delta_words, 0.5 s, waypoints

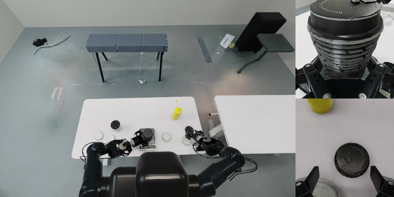R 400 1196 330, -14 82 55, 97 0 25, 86. L 9 1186 292, 78 43 46, 51 0 -86, 84. Camera 1252, 1 87 49, 100 -1 0

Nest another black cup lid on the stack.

R right 9 down 7 away 24 ccw 4 open 1 L near 1 tipaway 0 close 6
